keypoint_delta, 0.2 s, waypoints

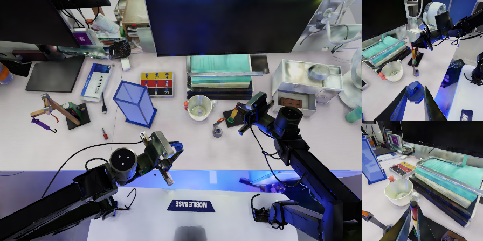R 187 711 348, -63 31 71, 75 -1 66, 9. L -34 619 171, 80 34 49, 52 -1 -85, 25. Camera 866, -4 92 38, 100 4 0

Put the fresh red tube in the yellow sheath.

R500511499508500507495500495 L501501499485499524511499482
